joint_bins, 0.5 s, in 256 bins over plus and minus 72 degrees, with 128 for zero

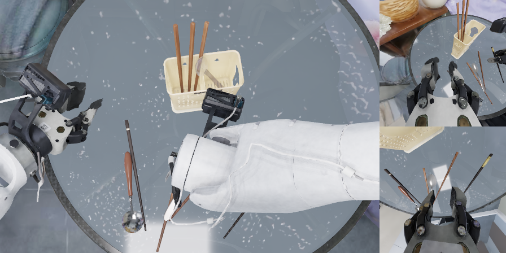R joints 20 -90 -43 -99 117 47 -28, 344 -6 103, 23 -5 -97, -19 -98 0, 39. L joints -39 -29 82 -124 -3 17 30, 409 224 215, 75 -48 -46, -54 -84 0, 23. Camera 212 30 943, 22 2 -97, 10 -100 0

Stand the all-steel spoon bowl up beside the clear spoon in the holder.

118 113 123 143 141 120 116 85 128 128 128 128 128 128 128 51
